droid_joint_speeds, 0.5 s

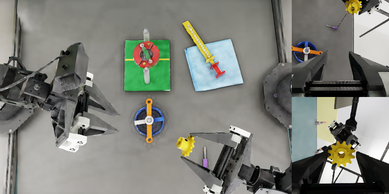R joints 54 3 39 -98 82 -57, -153 -96 262, 42 91 2, -89 42 -16, 44. L joints -12 -22 29 -9 29 -21, -98 65 299, -24 -78 -58, -90 -5 44, 35. Camera -152 -14 805, 20 2 -98, -1 -100 -3

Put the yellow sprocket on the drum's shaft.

[-0.09, 0.06, -0.12, -0.25, 0.16, -0.04, 1.00, 0.01, 0.46, -0.69, -0.19, 0.22, -0.26, 0.23]
